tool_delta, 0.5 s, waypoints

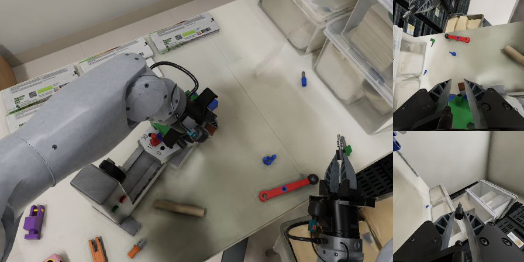R 295 635 262, 12 -26 96, 42 -86 -28, 17. L 29 655 341, 53 84 12, -65 50 -58, 26. Camera 809, 0 89 46, 100 0 0

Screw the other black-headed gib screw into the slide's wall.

R598416506510543450483 L500500500500500500501
